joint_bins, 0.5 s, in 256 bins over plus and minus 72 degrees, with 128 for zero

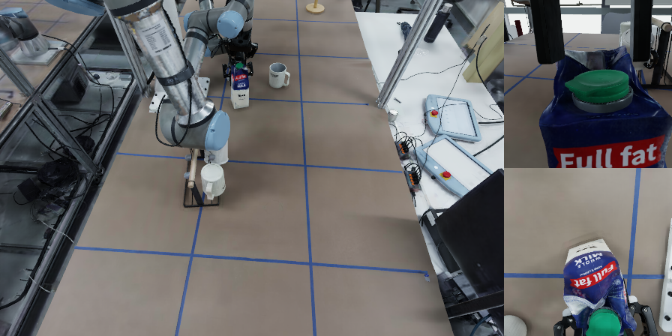R joints 24 -49 115 -105 114 164, 302 -26 225, -8 18 -98, -100 -2 8, 40. L joints -14 -119 -80 -179 -92 -8, 295 -29 104, 17 -87 -46, -98 -19 0, 77. Camera 413 -1071 916, -3 57 -82, 100 6 0

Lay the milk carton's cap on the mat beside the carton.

128 128 128 129 128 128 116 128 128 128 128 128 128 222
